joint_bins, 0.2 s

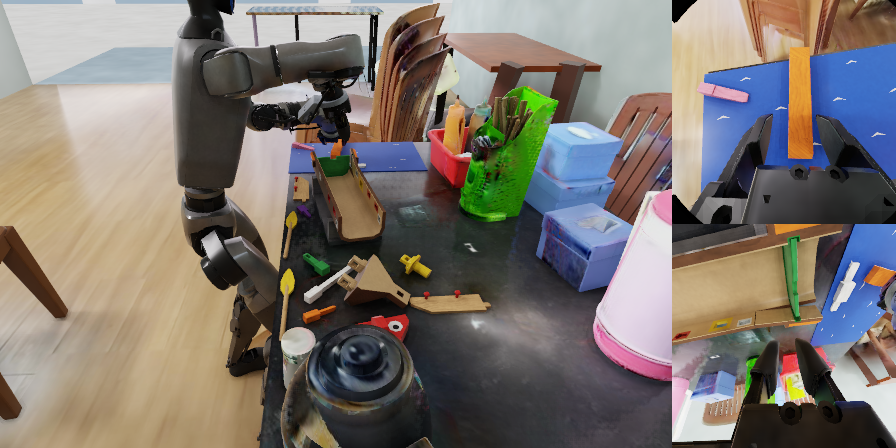R joints -107 -38 97 -22 -9 30 69, 274 -11 158, 31 -1 -95, 36 92 11, 18. L joints -41 0 16 24 -35 26 68, 340 217 47, 33 58 -74, 86 -51 -1, 49. Camera -124 -886 519, 33 78 -54, 92 -39 0

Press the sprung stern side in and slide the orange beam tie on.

128 128 128 128 128 128 128 58 128 128 128 129 129 127 127 149
